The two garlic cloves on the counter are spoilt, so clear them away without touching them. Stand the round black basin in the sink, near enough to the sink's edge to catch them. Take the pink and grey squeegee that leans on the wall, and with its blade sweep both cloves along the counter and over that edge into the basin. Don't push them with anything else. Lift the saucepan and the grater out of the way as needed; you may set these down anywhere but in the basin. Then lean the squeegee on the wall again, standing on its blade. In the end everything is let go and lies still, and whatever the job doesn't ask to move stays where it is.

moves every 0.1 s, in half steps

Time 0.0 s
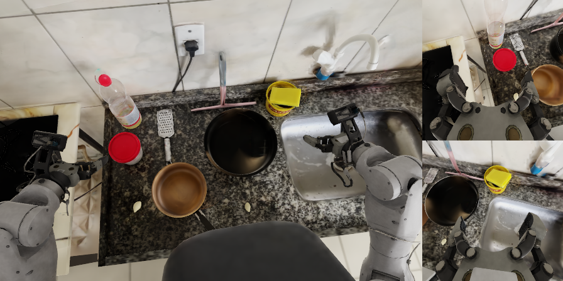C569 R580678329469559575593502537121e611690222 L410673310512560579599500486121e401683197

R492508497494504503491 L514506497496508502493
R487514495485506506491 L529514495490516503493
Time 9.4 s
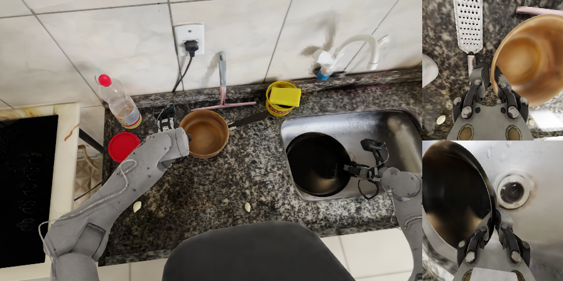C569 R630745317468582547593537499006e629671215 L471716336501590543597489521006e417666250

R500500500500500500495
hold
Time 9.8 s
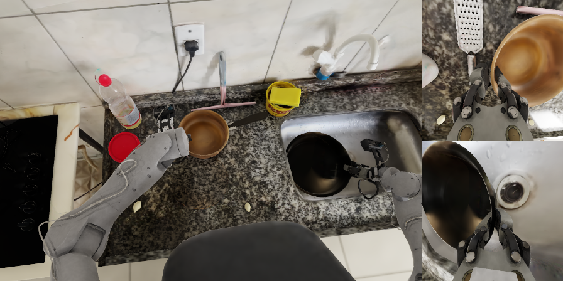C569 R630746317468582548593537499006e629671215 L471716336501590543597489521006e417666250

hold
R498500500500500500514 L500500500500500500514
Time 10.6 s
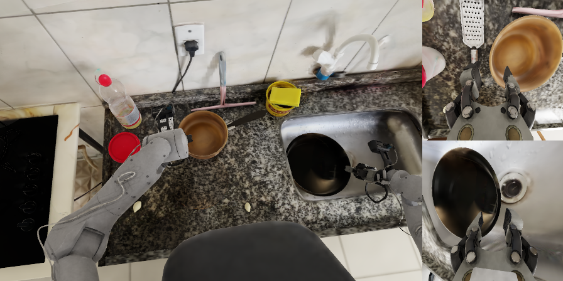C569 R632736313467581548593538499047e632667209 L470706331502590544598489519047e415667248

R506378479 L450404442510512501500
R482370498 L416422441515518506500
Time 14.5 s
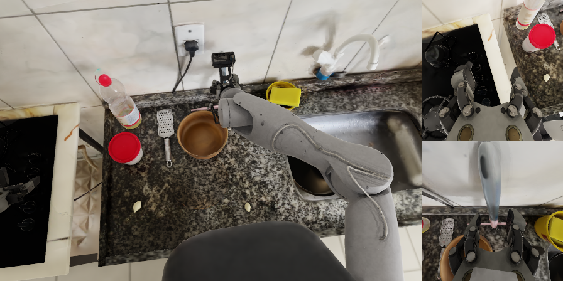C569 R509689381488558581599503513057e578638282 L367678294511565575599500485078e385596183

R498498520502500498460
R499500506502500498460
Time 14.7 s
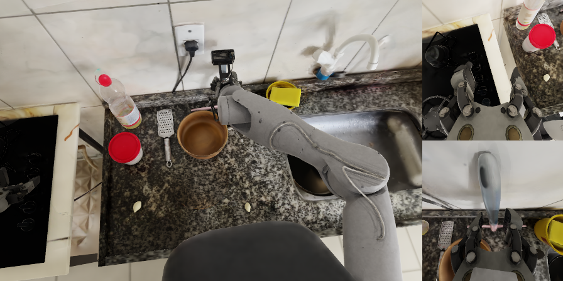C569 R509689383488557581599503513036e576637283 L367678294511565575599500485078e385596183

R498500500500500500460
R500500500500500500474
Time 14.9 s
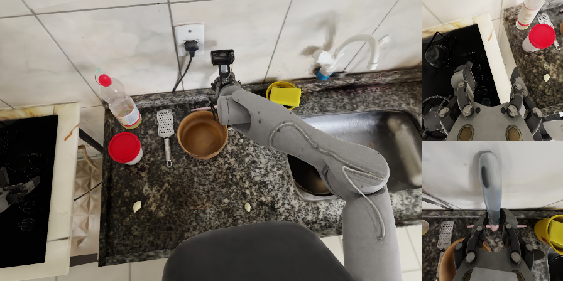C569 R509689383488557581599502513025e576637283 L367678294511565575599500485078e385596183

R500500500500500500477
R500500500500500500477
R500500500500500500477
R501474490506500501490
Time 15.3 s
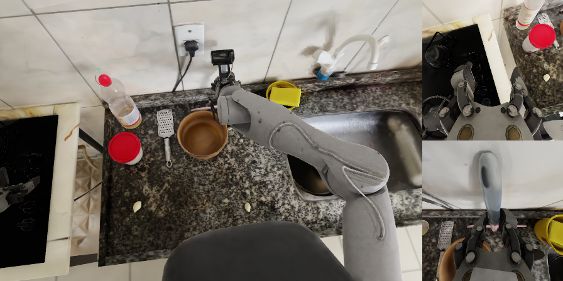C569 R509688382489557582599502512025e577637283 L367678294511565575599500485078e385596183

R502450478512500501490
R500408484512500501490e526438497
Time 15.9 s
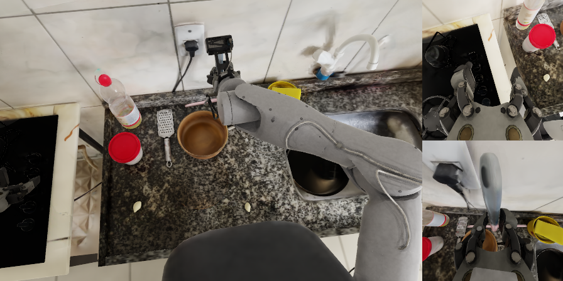C569 R503663372480552583598502522025e583620281 L367678294511565575599500485078e385596183

R432478402500462498490e526448483
R425500391496458498490e518448482
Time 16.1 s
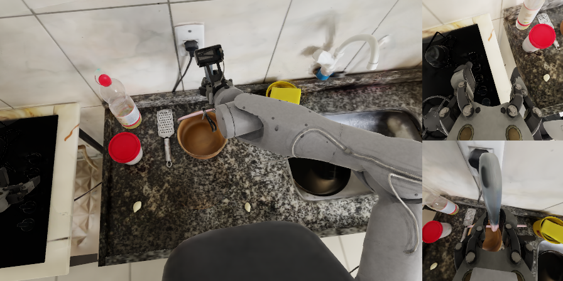C569 R495663361468554578593502536025e585616279 L367678294511565575599500485078e385596183

R431494396498460496490
R431492396498462498490
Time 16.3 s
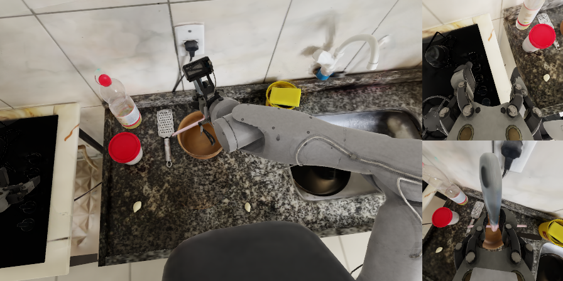C569 R487662351458555572587502549024e586612278 L367678294511565575599500485078e385596183

R427498394498462498490
R423498395498462500490e489468491
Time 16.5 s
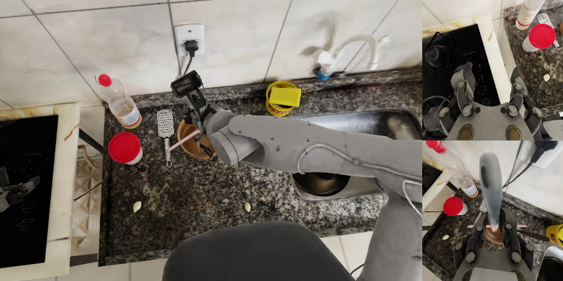C569 R480663340449556565580502560024e586610277 L367678294511565575599500485078e385596183

R421498395498462500490e479464492
R418500397500462498490
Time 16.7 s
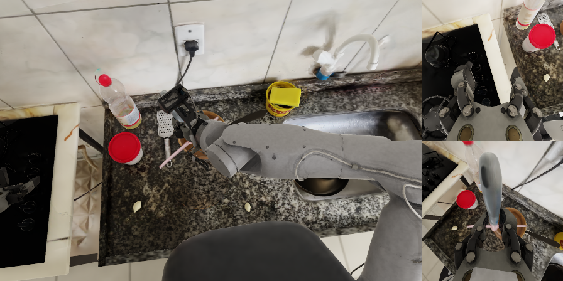C569 R472663329441557557571503571024e584607277 L367678294511565575599500485078e385596183

R416504397500464498490
R414506396500466498490
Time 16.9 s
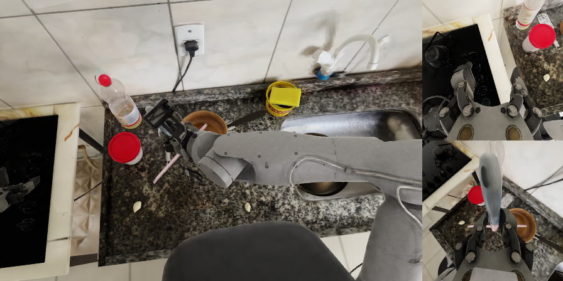C569 R463663319435557550562502579024e580606277 L367678294511565575599500485078e385596183

R411506394500466500490
R410508396500466500490e440484500
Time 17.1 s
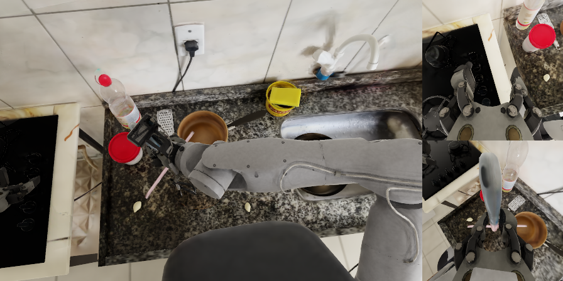C569 R454664309429557541552503585024e575606277 L367678294511565575599500485078e385596183

R410510396500466500490e432482497
R410508402502468500490
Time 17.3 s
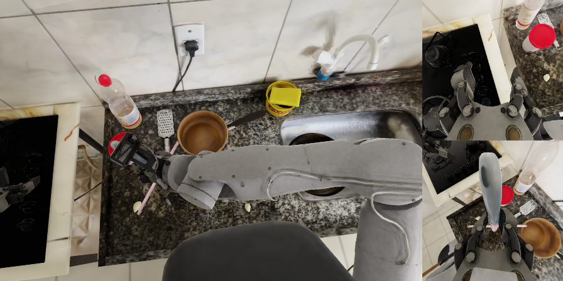C569 R445665298425557532541503591024e568604277 L367678294511565575599500485078e385596183

R410510402502468500490
R405520405502468500490
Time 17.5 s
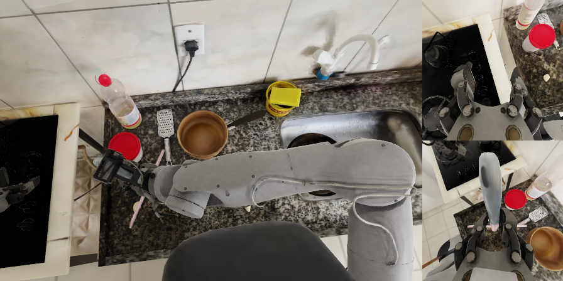C569 R436667289422557524531502595024e561605277 L367678294511565575599500485078e385596183

R403532411500470500490e407508488
R408550436500476500490e405520486
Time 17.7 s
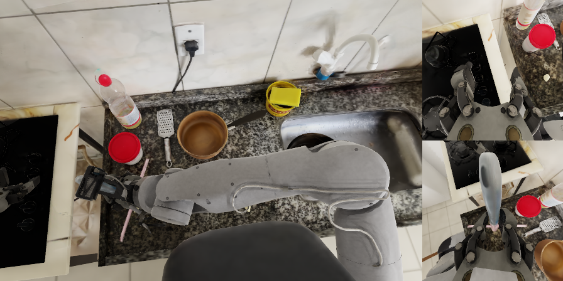C569 R427670281419557516521502598024e552606276 L367678294511565575599500485078e385596183

R414564459502482498490
R436556475500490498490
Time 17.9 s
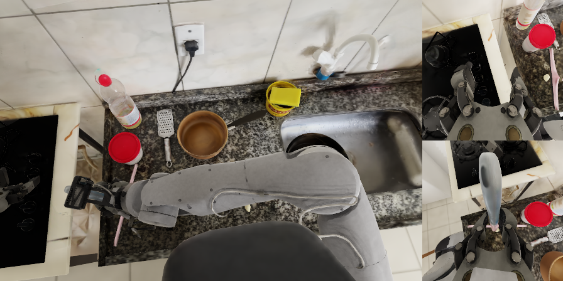C569 R419676277419558512516502599024e544609275 L367678294511565575599500485078e385596183

R454542481498492500490
R477520492
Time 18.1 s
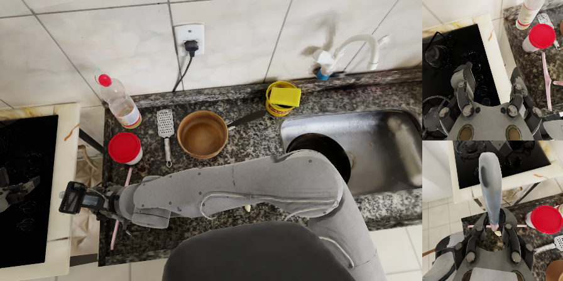C569 R415680276419558509513502599024e540612274 L367678294511565575599500485078e385596183

R492506499
hold
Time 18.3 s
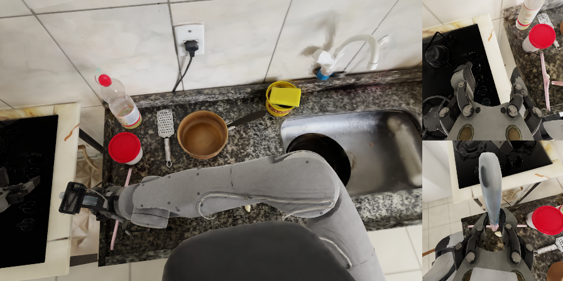C569 R415680276419558509513503599024e539613274 L367678294511565575599500485078e385596183

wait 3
R498520500
R498544500502500502490
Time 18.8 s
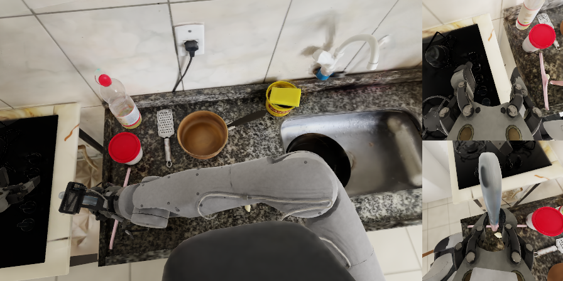C569 R414682276418557509513502599024e538614274 L367678294511565575599500485078e385596183

R512548499500504500490
R522534498
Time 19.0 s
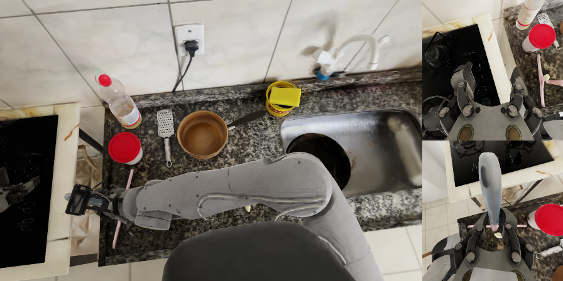C569 R415687276418557511514502599024e538616275 L367678294511565575599500485078e385596183

R546516501500508500490
R569508509500516500490
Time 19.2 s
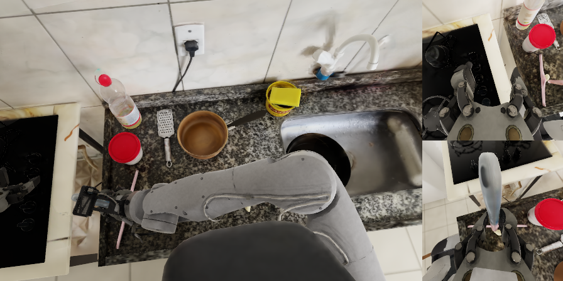C569 R420688276419556514518501598024e542616276 L367678294511565575599500485078e385596183

R580504508498516500490
R579500510498514500490
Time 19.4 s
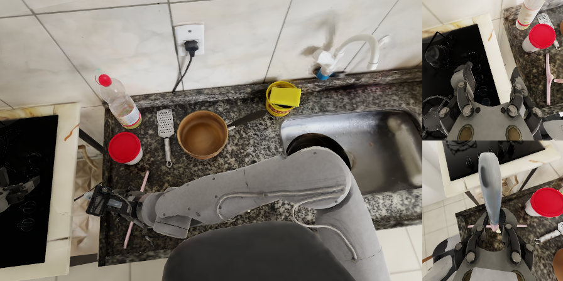C569 R428688277419556518523502597024e547615278 L367678294511565575599500485078e385596183

R581500511498510498490
R581500511500508498490
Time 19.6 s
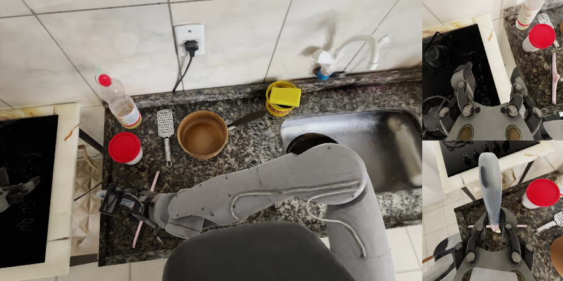C569 R436688277420557521526502596024e554613279 L367678294511565575599500485078e385596183

R583500515500508498490
R583502513498506498490e576494508
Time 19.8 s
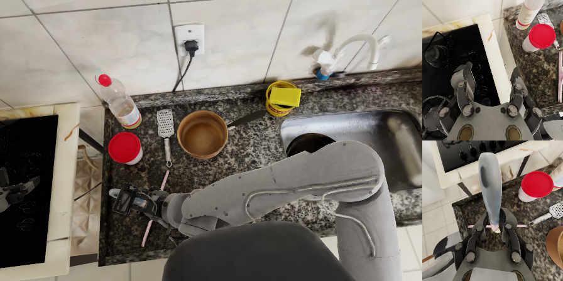C569 R444688278421557522528502596024e560612280 L367678294511565575599500485078e385596183

R583500515e578494504
R585502513498502498490
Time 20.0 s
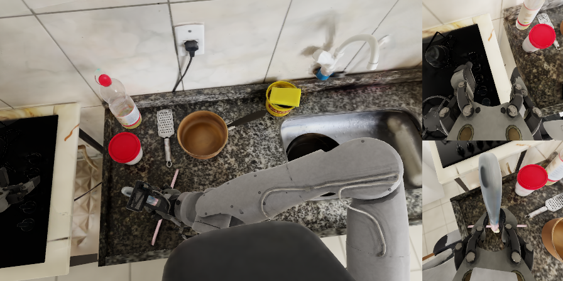C569 R452688279422558522529502596024e568611280 L367678294511565575599500485078e385596183

R585502515498500496490
R583500515500498496490
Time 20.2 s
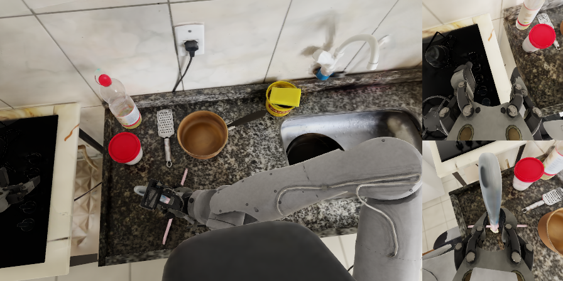C569 R460689280422559521528502596024e575609279 L367678294511565575599500485078e385596183

R585500517501492494490
R585502515499488492490
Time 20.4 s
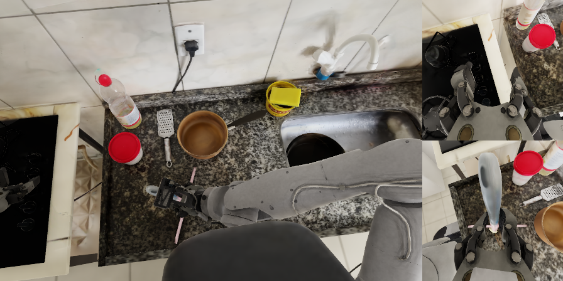C569 R468689280422561517523502597024e582606277 L367678294511565575599500485078e385596183

R584502519499486490490
R585502517499480490490e576486468
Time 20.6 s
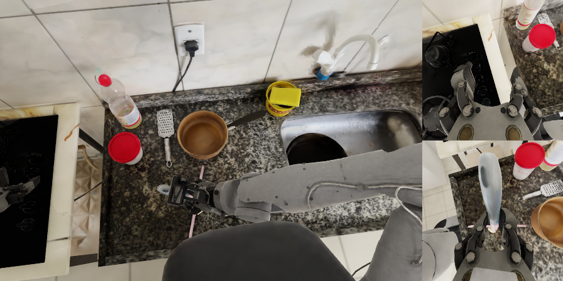C569 R476689281424564511515502599024e589604274 L367678294511565575599500485078e385596183

R585502517499478488490e572490467
R582504519499478488490
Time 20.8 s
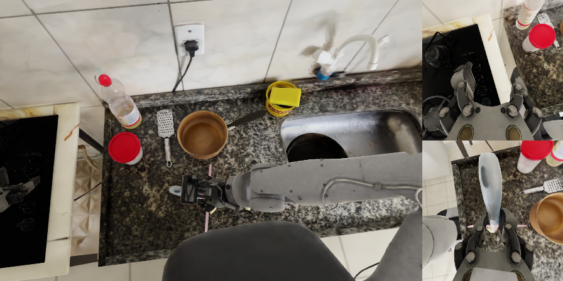C569 R484690281426567503505502600024e596603271 L367678294511565575599500485078e385596183

R579502516501476490490
R577504512501478490490
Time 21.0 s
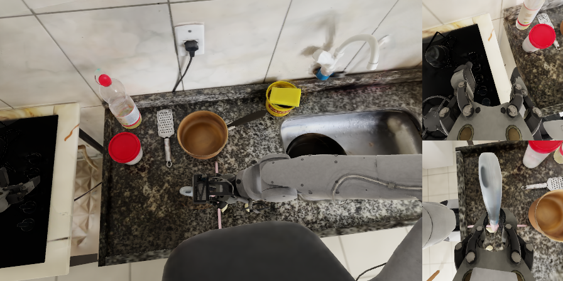C569 R492691282429570495495502600024e601602268 L367678294511565575599500485078e385596183

R574504508501476488490
R572504502503474488490
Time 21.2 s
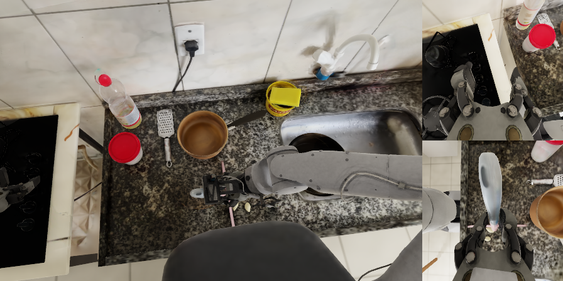C569 R499691281433573488485502599024e604601265 L367678294511565575599500485078e385596183

R562504501505470490490
R557504498503466490490
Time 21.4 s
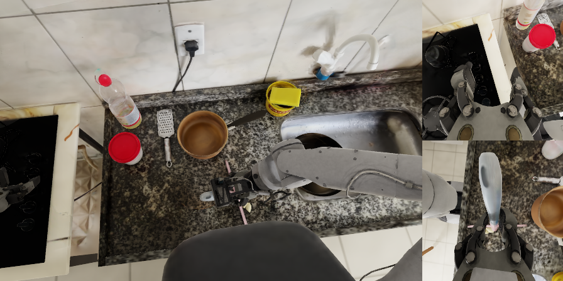C569 R506692280438576481472502596024e606601264 L367678294511565575599500485078e385596183

R546504499503464492490
R538504500505464494490
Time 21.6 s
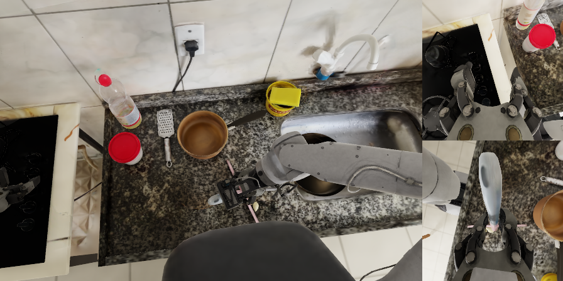C569 R511692280443578473459501591024e606602264 L367678294511565575599500485078e385596183

R538506504505466492490
R542506506503468492490
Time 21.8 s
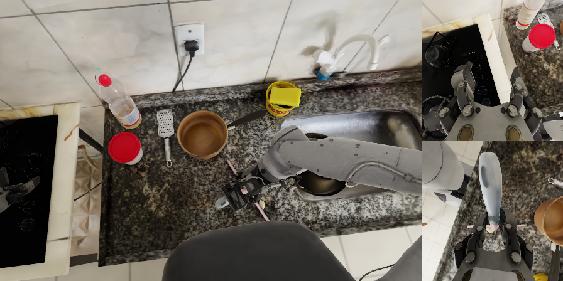C569 R515693280450580467447502585024e606603265 L367678294511565575599500485078e385596183

R540504516503478494490
R540504524504488496490
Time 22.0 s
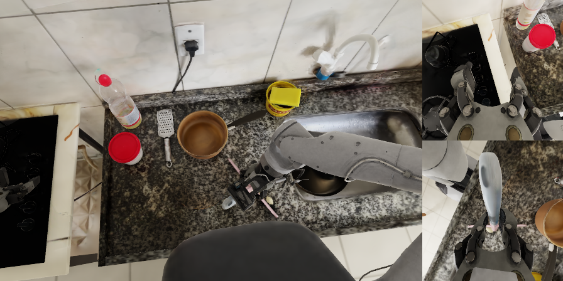C569 R520694281454582465441502580024e606604265 L367678294511565575599500485078e385596183

R524500519
R505498507e498494498
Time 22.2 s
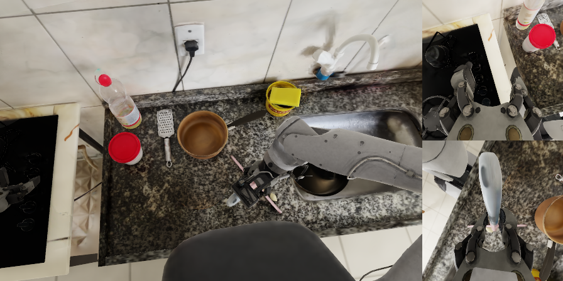C569 R521694283455582465440501580024e607605265 L367678294511565575599500485078e385596183

Re494490499
hold
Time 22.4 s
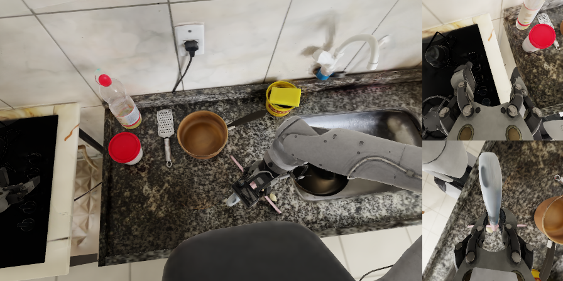C569 R521694283455582465440501580024e607604265 L367678294511565575599500485078e385596183

hold
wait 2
R511502487500478496490
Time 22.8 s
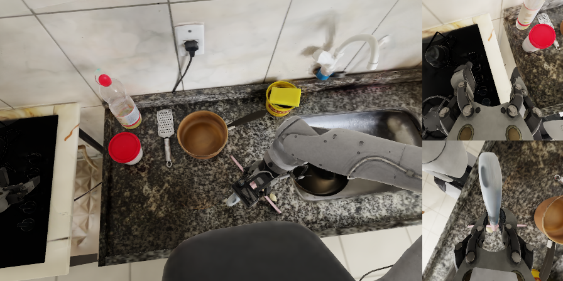C569 R522694282456582463437501578024e606603265 L367678294511565575599500485078e385596183

R521504472503456492490
R536508484507450491490
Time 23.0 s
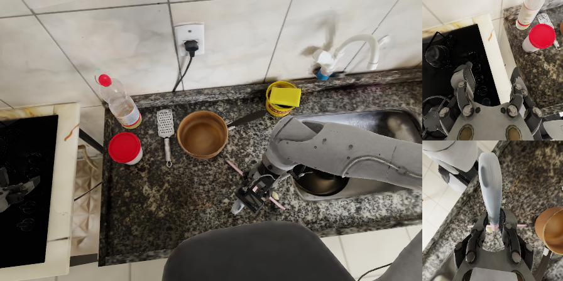C569 R524694279464583458425501566024e601599266 L367678294511565575599500485078e385596183

R549508497509452491490e451464505
R548504537505478494490e473484505
